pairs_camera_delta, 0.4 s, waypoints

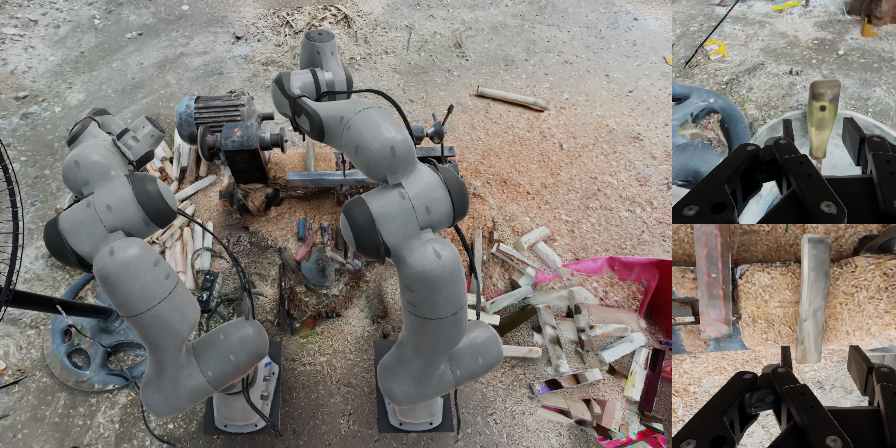R -70 -259 1156, -10 47 88, -99 -3 -10, 47. L -753 -65 1149, -76 61 25, -52 -79 33, 42. Camera 1245, -1 -38 -92

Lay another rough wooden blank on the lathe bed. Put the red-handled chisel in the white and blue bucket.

R: position x=+44 y=-25 z=-111 rotation rx=+0.1 ry=+0.6 rz=-0.1 grip=+1 | L: position x=+100 y=+35 z=-20 rotation rx=+8.1 ry=+10.6 rz=-11.5 grip=-1
